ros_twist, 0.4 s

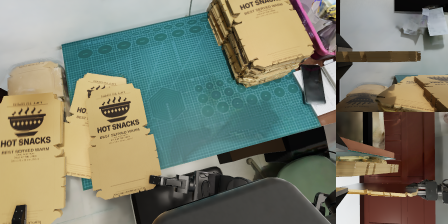R 155 91 38, 38 92 1, -1 -1 100, 54. L 167 463 135, 99 -14 3, 3 0 -100, 13. Camera 159 39 814, 26 -7 -96, -25 -97 0

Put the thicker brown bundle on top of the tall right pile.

right_twist: {linear: {x: -0.002, y: 0.007, z: 0.010}, angular: {x: 0.17, y: -0.12, z: -0.69}}
right_gripper: {position: 0.054}
left_twist: {linear: {x: 0.000, y: 0.000, z: 0.000}, angular: {x: 0.00, y: 0.00, z: 0.00}}
left_gripper: {position: 0.000}
